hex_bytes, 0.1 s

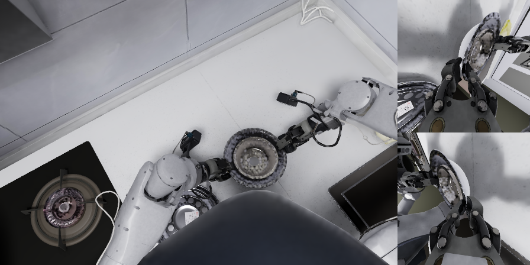R 241 861 308, -68 68 -28, 63 73 26, 6. L 87 864 244, 68 67 29, 62 -74 26, 7. Camera 938, 0 93 38, 100 0 0

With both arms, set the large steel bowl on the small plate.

7DF77986B7FC7FA7E7FFF7D07A27787FE8137FEFFF
